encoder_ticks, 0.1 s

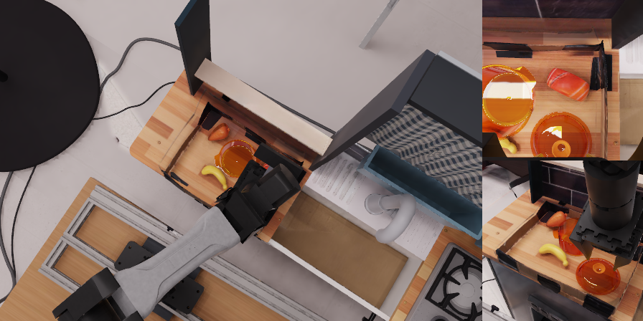R joints -21 81 48 -36 -8 -19, 249 -88 54, 38 0 -93, -1 -100 0, 47. Camera 196 -83 953, 13 7 -99, 53 -85 1
1805,2966,2591,1638,1960,1830,47

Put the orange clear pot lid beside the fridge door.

1814,2982,2560,1677,1967,1840,47
